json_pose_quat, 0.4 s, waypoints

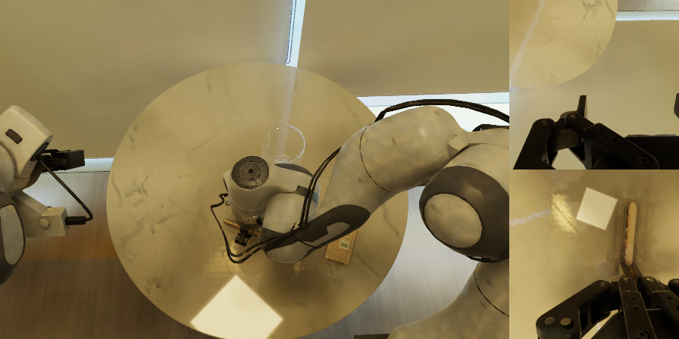R 332 23 21, -1 1 -100, -91 41 1, 5. L 354 365 411, 52 0 -85, -1 100 0, 87. Camera -10 29 1117, 42 -2 -91, -4 -100 0
{"right": {"position": [0.332, 0.023, 0.021], "rotation": [0.002, 0.543, -0.840, -0.006], "gripper": 0.005}, "left": {"position": [0.354, 0.365, 0.411], "rotation": [0.269, -0.004, 0.963, 0.000], "gripper": 0.087}}

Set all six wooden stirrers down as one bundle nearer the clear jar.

{"right": {"position": [0.334, 0.021, 0.024], "rotation": [-0.001, 0.543, -0.840, -0.001], "gripper": 0.000}, "left": {"gripper": 0.088}}
